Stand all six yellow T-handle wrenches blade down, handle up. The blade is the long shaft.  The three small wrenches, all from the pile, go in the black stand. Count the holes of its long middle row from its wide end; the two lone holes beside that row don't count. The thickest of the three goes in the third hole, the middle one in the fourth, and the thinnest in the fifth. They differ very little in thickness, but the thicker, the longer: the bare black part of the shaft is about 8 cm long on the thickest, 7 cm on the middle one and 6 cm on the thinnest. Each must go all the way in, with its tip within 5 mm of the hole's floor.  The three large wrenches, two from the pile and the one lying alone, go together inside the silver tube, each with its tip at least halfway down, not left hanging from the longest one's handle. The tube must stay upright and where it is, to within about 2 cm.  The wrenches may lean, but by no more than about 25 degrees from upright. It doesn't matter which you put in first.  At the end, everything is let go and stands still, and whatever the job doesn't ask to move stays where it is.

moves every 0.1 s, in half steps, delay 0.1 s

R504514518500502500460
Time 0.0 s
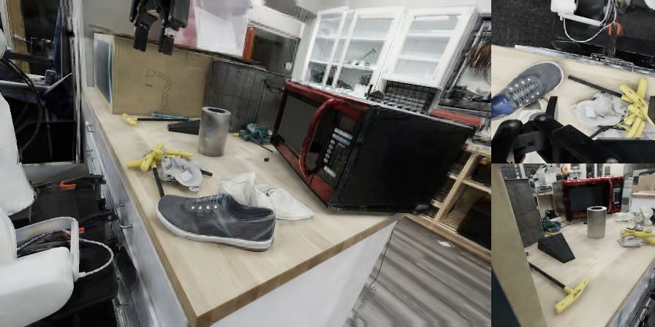C522 R458507366492599486427504568088e350439339

R509528533500506498460
R519556568501512496460
R528580599501518496460
R531598621503522495464
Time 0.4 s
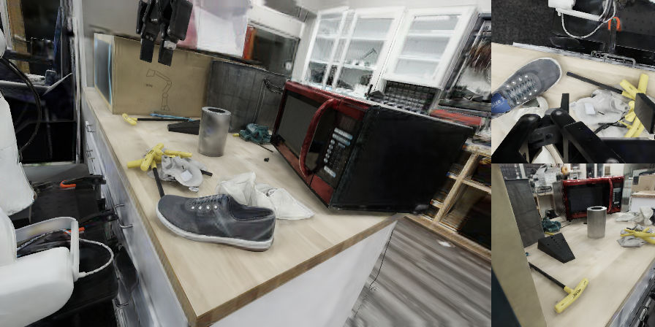C522 R460512373493599486429505571058e353438341

R534608629501524496473
R536612628504526497482
R536614628504528497490
R536614626506532497500
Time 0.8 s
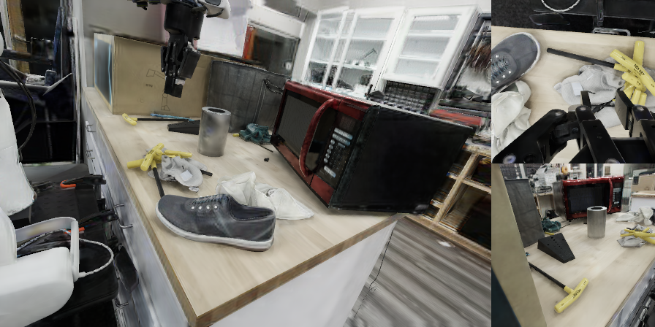C522 R465528392494599488438506578030e363434348

R535616624506534497500
R534616618506538499500
R531618611508540501500
R527608591508542501500
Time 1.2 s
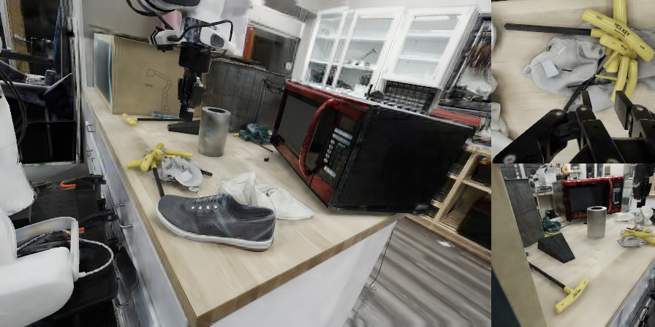C522 R469546409494600492451504587030e377431358

R525598575508544501500
R520574554506538501500
R515552538506532501500
R512526527504522501500
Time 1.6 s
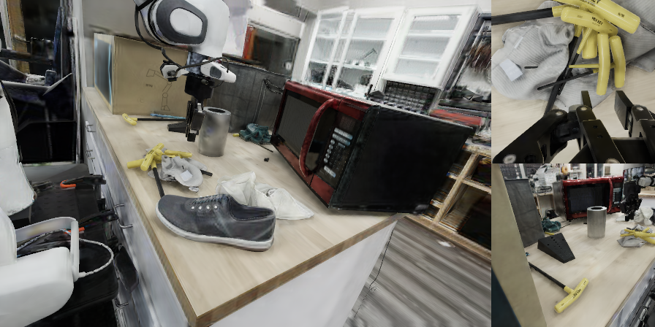C522 R470560417492600496468501595030e387432366

R511508519504514501500
R510498515502508500500
R508494513502506500500
R508496513
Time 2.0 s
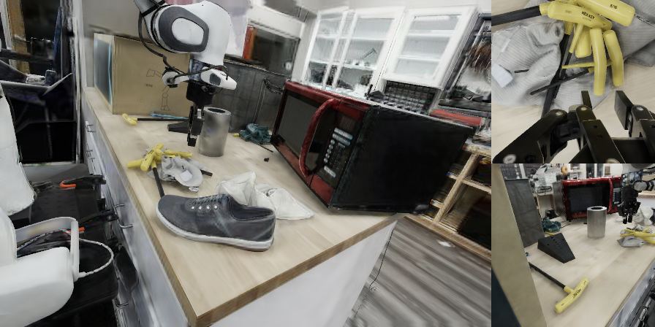C522 R471561418492600497472501596030e389432367

R506496511
R505498509
R503500508
R501500504
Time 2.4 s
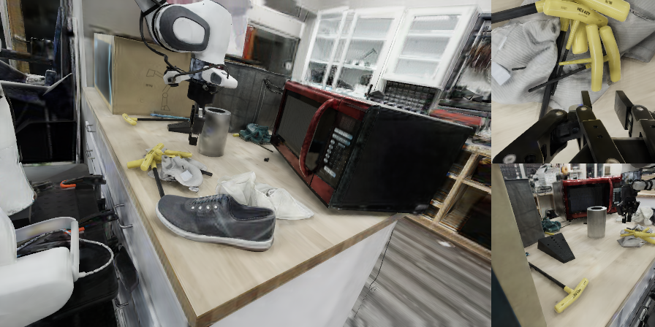C522 R472561419492600498474500596030e390432368

hold
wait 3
R498510498
R495522497
R495538497
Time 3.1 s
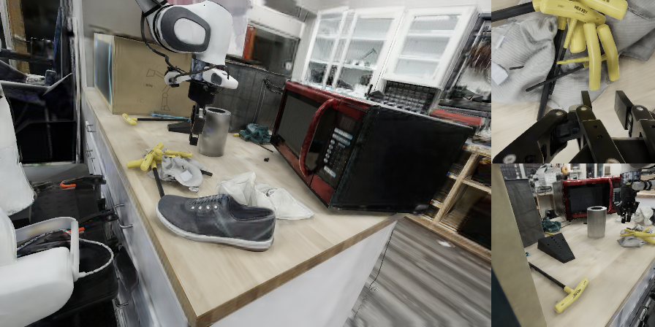C522 R472561419491600498474500597030e391432369

R495550497
R494554497
R493552495
R493540495
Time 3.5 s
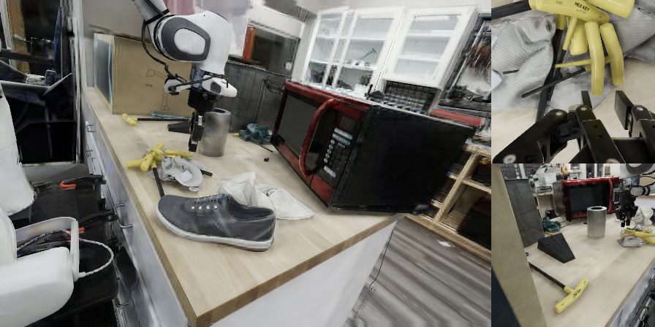C522 R472568419491600497475500597030e394433371

R494528497
R494518497
R494512497
R492510497
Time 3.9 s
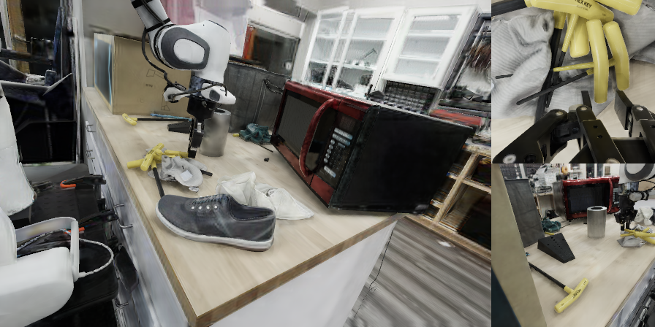C522 R472571419491600497475501597030e396434372

R492508497
R491506495
R493506495
R493506495
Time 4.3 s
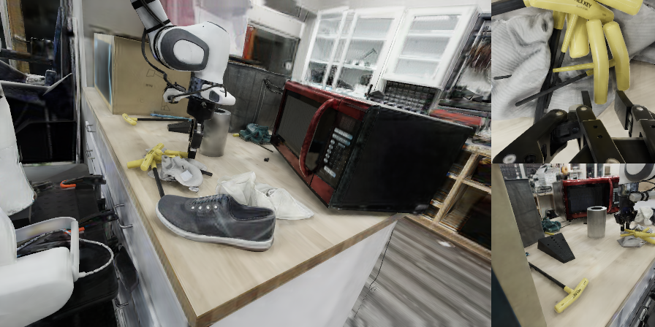C522 R471572419491600497475501597030e396434373

R494504497
R494500497504498499471
R496498499504498499471
R498494498502498500474
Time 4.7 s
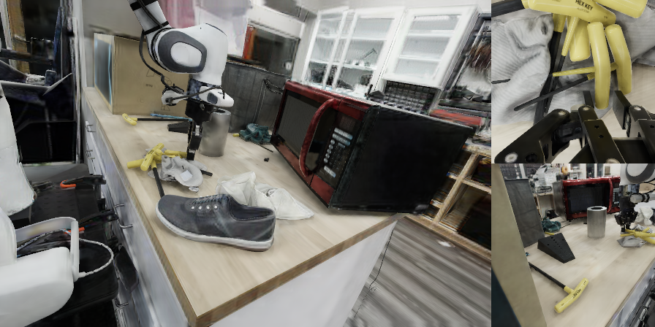C522 R471573419491600498475500597018e396434372

R499494496502498500483
R499494496500500500488
R499496496500500500488
R501498496500500500488
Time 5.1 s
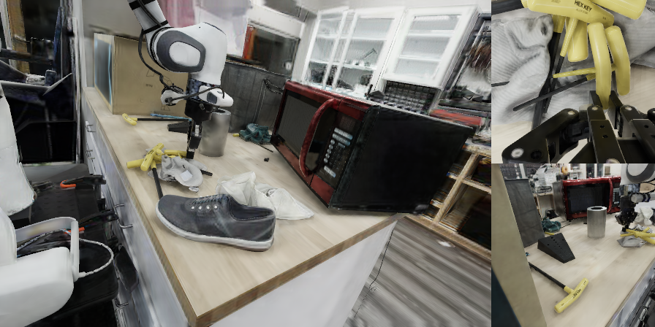C522 R470572419492600499474499596013e396434372

hold
hold
hold
hold
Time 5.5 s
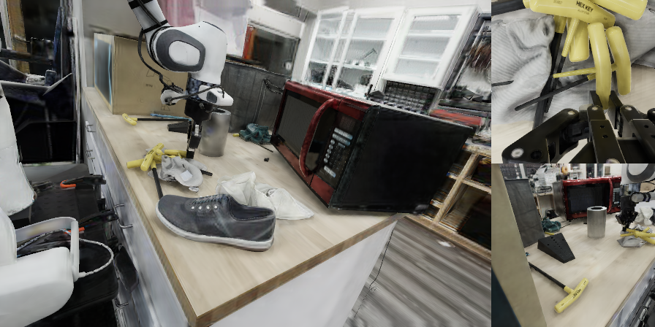C522 R471572419492600499474499597013e395433372

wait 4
R506480499
R510458497
R485448510500500498490
R459442526
R416454548502500498490
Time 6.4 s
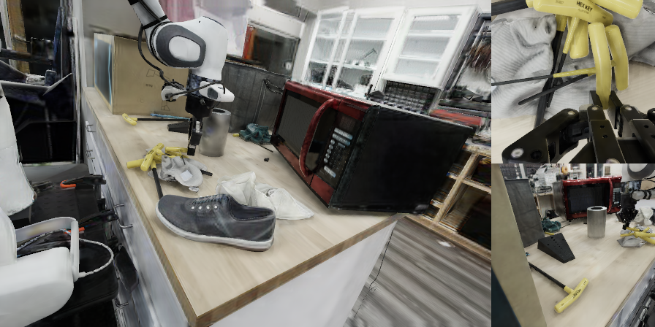C522 R471567419493600500473498596013e392433370

R380472565501502496490
R355486573503502495490
R347492576505504495490
R353494575507506493490
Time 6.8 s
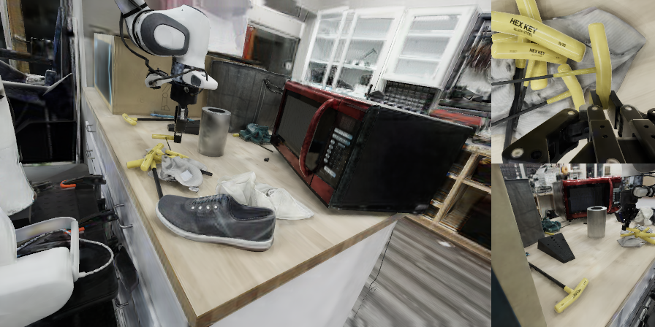C522 R453565430493600501471497596013e383431366

R358494572507506491490
R377510563507506491490
R395524557505506491490
R427548538505506493490
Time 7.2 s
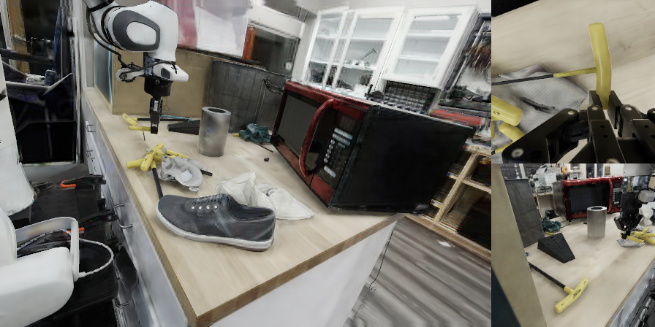C522 R433566440496600504471496596013e376431364

R451564527503506495490
R474566518502506498490
R488564514500506500490
R494548515500506502490
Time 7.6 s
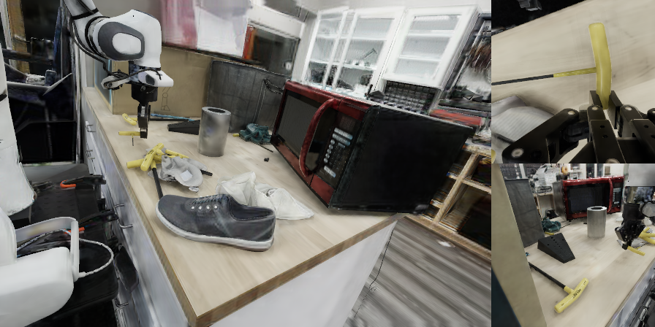C522 R427573442498600505472495596013e377431366

R496534517
R496520517
R498510516
R498506516
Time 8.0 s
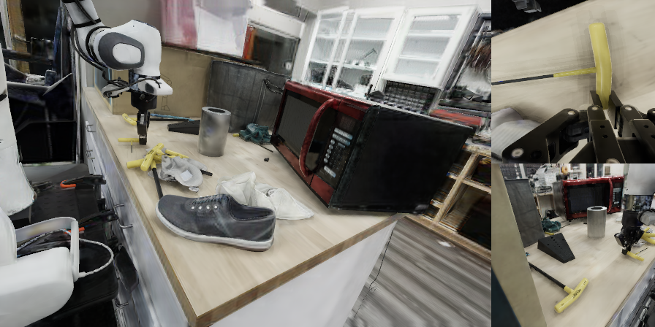C522 R427577442498600504472495596013e380431370

R498504516
R498504516502504500516
R498504516502504500516
R498504514500504500515
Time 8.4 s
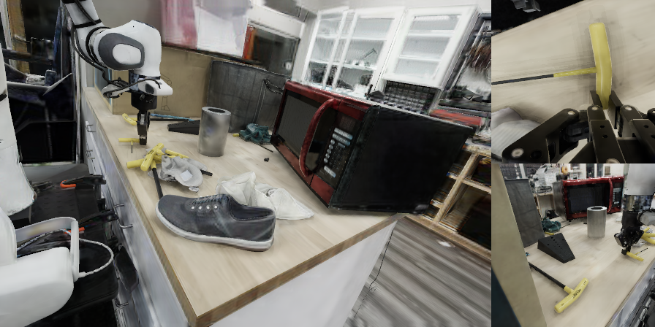C522 R427577442498600505473495596022e380431370

R498504512500502500507
R497502510
R501500506
hold
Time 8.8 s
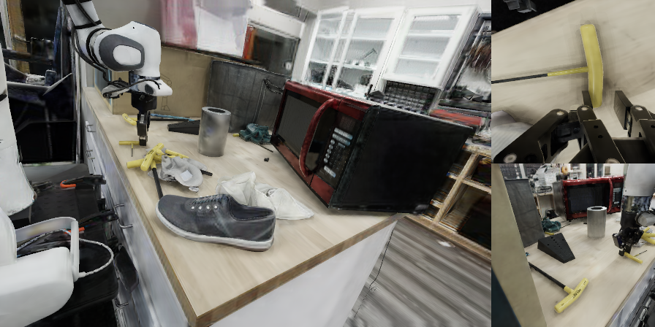C522 R426578444498600505474495596029e381432371

hold
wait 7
R502480498
R501462496
R511438492
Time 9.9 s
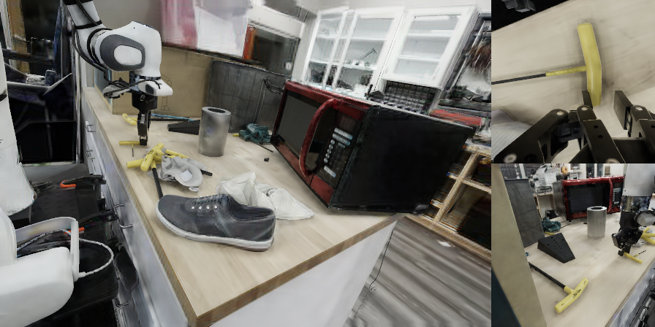C522 R427577445498600506474494596029e380432370

R518418487
R559412472495494505500
R595414459489488510500
R632430444480480517500
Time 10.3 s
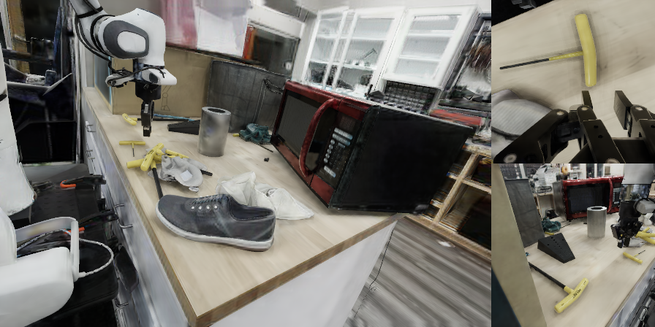C522 R432566443497600504473495596029e378431366

R651448439475474522500
R656474442469470526500
R654496446468468531500
R629524454466470533500
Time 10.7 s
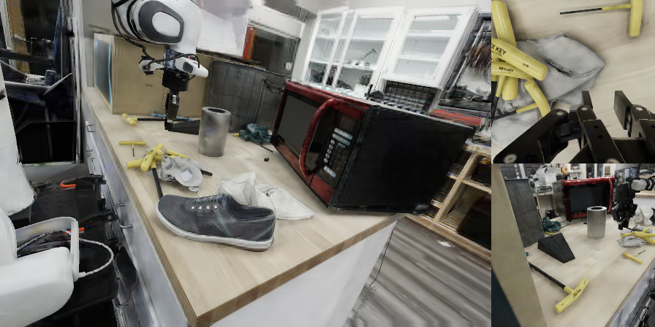C522 R453558434488599492462503593029e385432369

R610542461466472535500
R573550470470476530500
R548548479475480526500
R527532488482486519500
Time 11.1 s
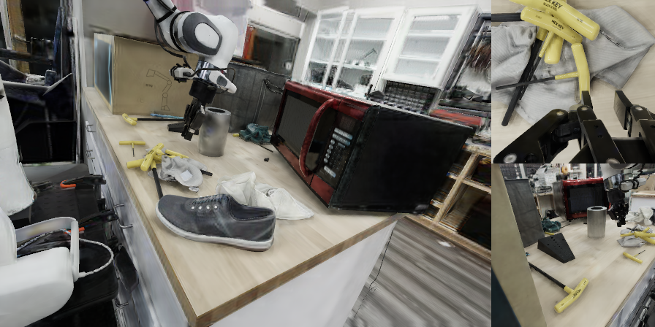C522 R466564428476594476452510587029e400436379

R515514492489490512500
R509500493495492507500
R505492491497494505500
R503490492497494505500
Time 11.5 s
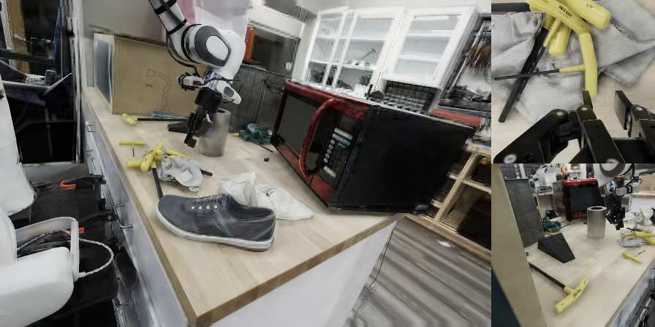C522 R467566428474593473450511586029e405439384

R503492490497494505500
R503496494
R501500496
R501502496
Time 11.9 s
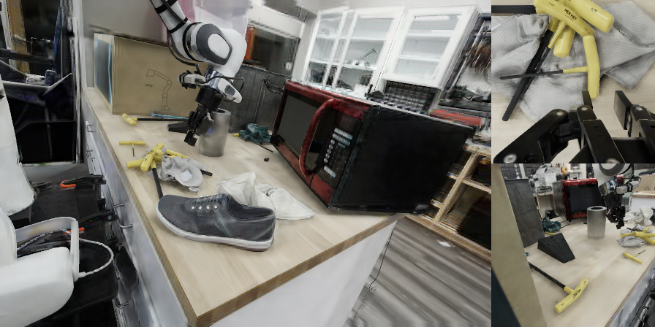C522 R467565427473592471447511584029e405439384

R502502498
hold
hold
hold
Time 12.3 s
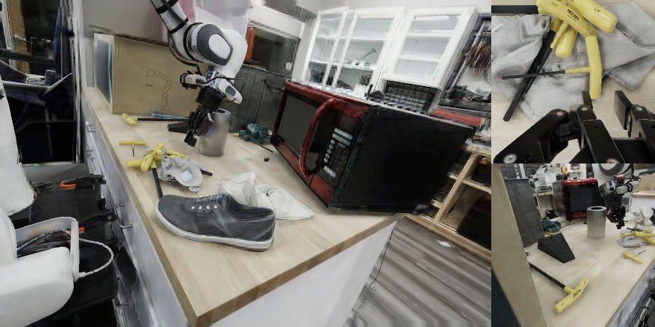C522 R468565427473592470447511584029e406439384

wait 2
R495510497
R493520493
R488534489
R486546486
R486550484
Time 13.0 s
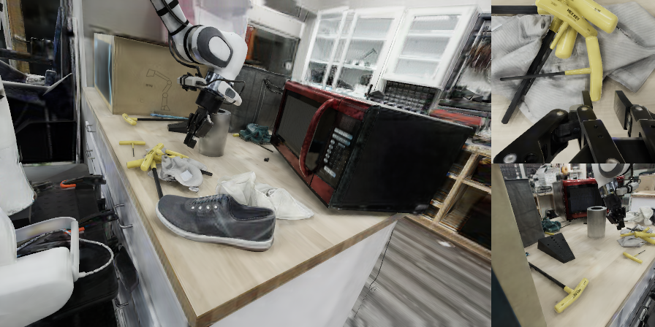C522 R467567427472591470447512584029e406440384

R483558482
R481562480
R479566479
R479566477
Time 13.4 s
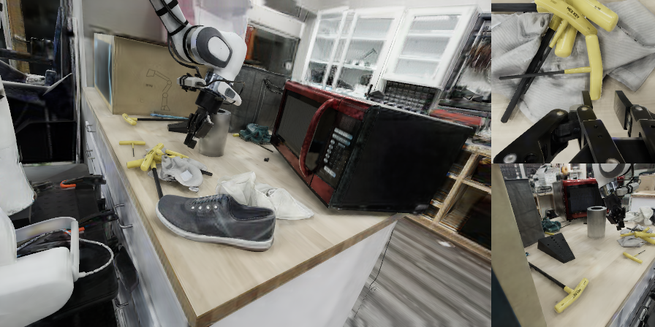C522 R468567427473592471447511584029e406439384

R477566477
R476566475
R474566475
R474566475
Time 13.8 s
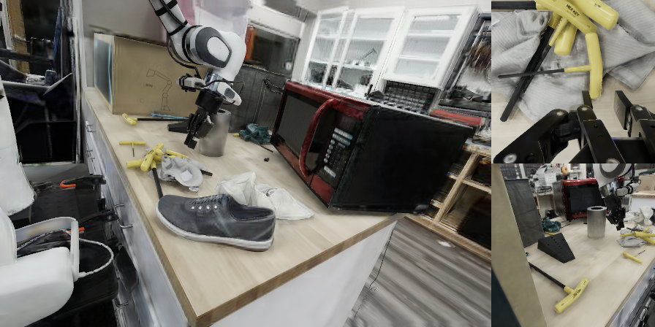C522 R468567427474592471447511584029e406439384

R474566475
R474566475
R474566475
R474566475498502502472
R474566475498502502472
R474566475498502502475
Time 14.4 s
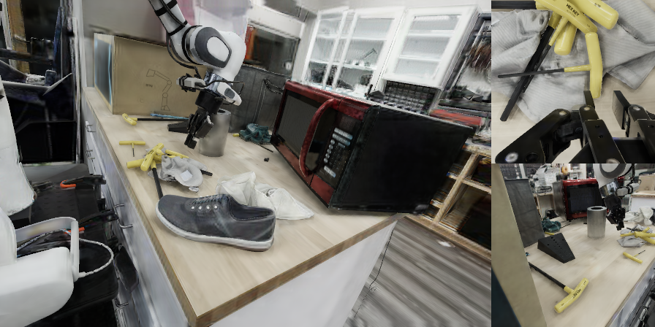C522 R468567427474592472447511584016e406439384

R474566473498502502485
R474566473498502502493
R474566473
R474566473
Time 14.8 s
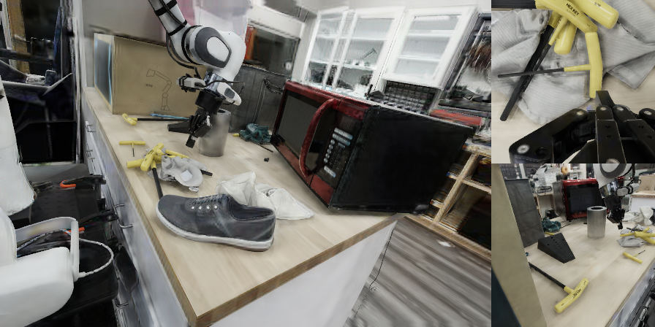C522 R468567427474592472447511584000e406439384

R474566473
R474566473
R474566473
R474566473
R474566473
R474566473
R474566473
R474566473
R474566473
R474566473
R474566473
R474566473
R474566473
R474566473
R474566473
R474566473
R474566473
R474566473
R500500500500500500500
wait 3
R495498497507500489530
R489494493511498480530
R485492492517498473527
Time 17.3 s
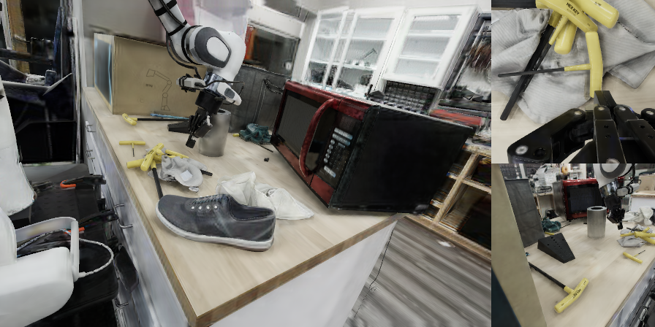C522 R469568427476593473447511584012e404439383

R476490487518500469519
R474488487515500476510
R474490489510502483500
R479492495507504489500
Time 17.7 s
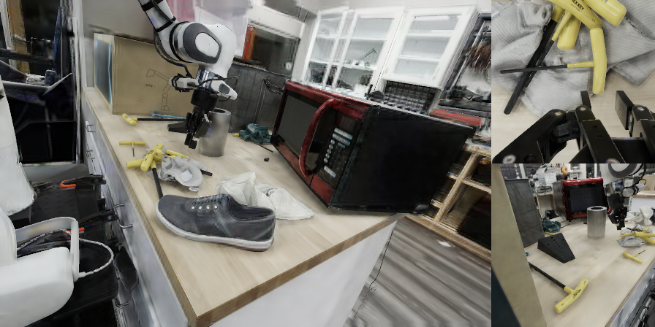C522 R468567426485596478446511584031e400436379

R484498498505504491500
R488500502505504491500
R488502502505504491500
R488500500503502494500
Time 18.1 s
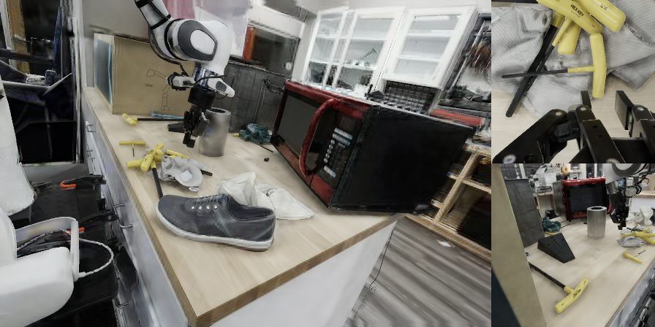C522 R467567426487597479447511584031e397435377

R490498499
R496496499
hold
hold
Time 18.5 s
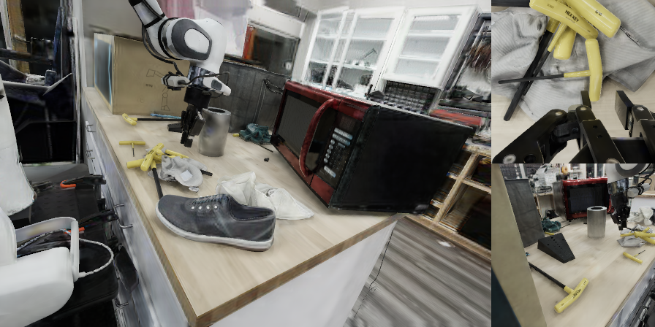C522 R465566426489597480448511585031e396434376

R504502499
R504504499
R504504499
R504504499
R504504501
R502504502
R502504502
R502502502
R502502502
R505500503
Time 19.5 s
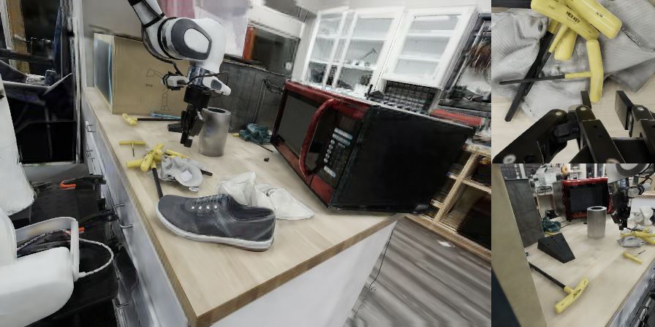C522 R465566425489597480448512585031e396434376

R505500503
R505498503
R505498503
hold
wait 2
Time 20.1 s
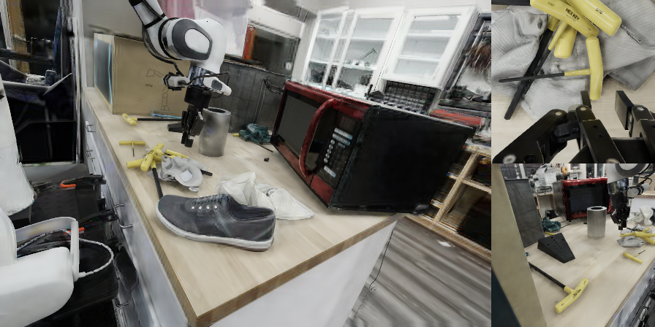C522 R466566426489597480448511585031e396434376

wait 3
R495508497
R495518495
R493532491
R492542489
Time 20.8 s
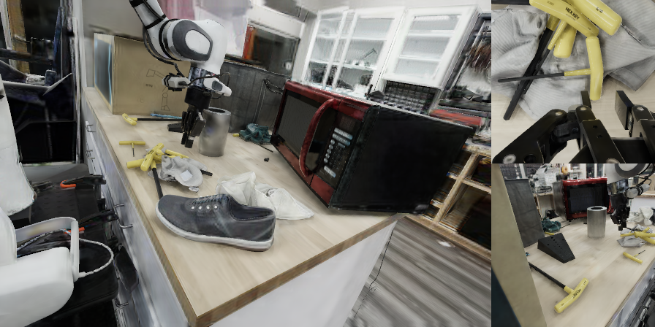C522 R466568426488597480448512585031e397435377

R492546489
R492544489
R492534489
R493526491
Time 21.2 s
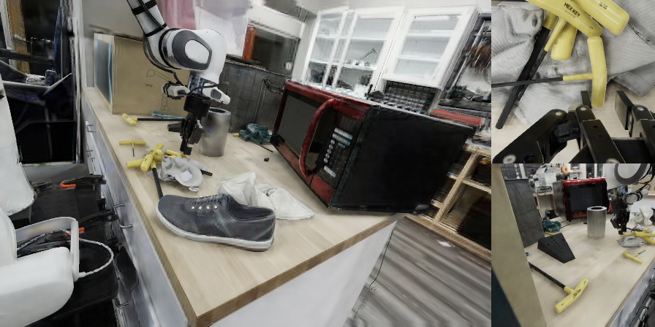C522 R465574425488597479448512584031e399436379

R493516491
R493512493
R493508493
R495506493
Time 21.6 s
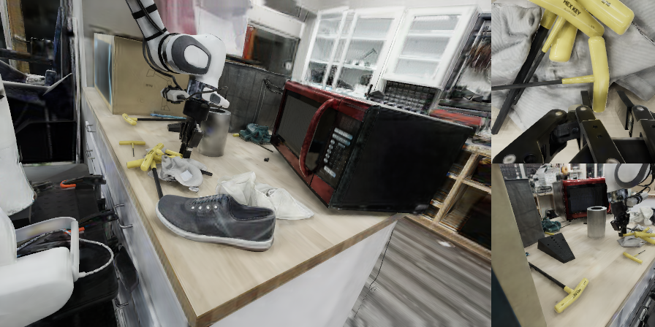C522 R465575425488597479448512584031e400436380

R495506493
R495506493
R493506493
R493504495
R493502495502500498470
R495500495502500498470
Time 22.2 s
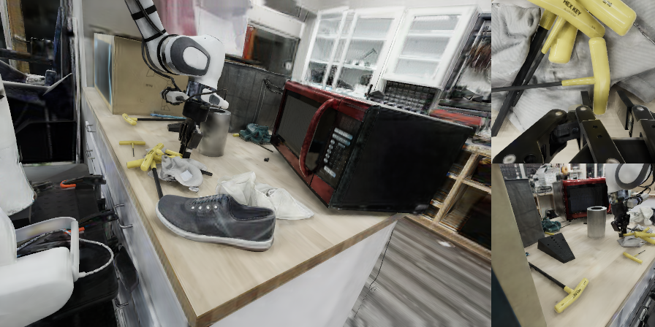C522 R465577424488597479447511584028e400436380

R497496496500502500473
R497494496500502500482
R497496496500502500487
R498496498500502500487
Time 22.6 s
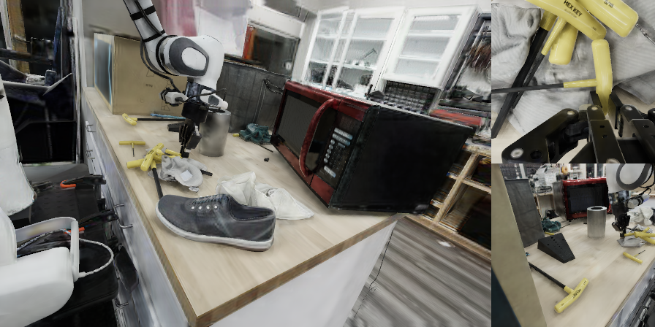C522 R465577424489597480448511584014e400436379

R498496498500502500487
hold
hold
hold
